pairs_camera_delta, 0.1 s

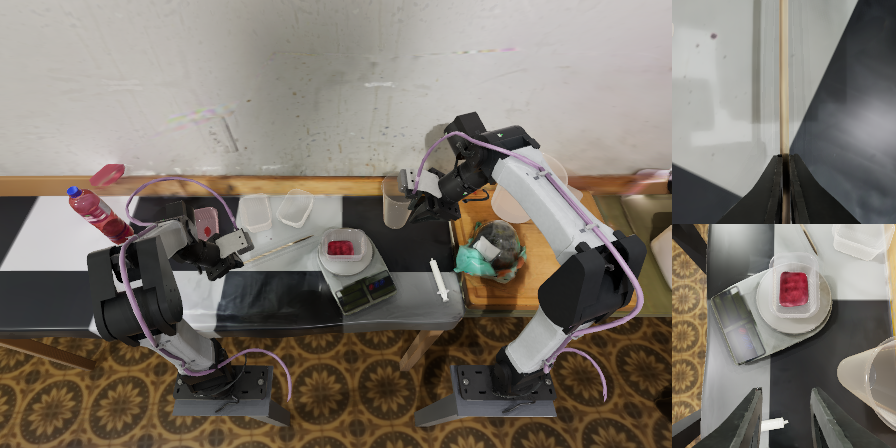R 169 -23 771, -55 45 70, 1 -84 54, 28. L -253 102 926, 46 29 84, 43 75 -50, 4. Camera 883, -2 -53 -85

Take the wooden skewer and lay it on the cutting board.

R: position x=+0 y=+0 z=+0 rotation rx=+0.0 ry=-0.1 rz=+0.0 grip=-1 | L: position x=-1 y=-4 z=-3 rotation rx=+0.9 ry=+0.0 rz=+0.1 grip=-4
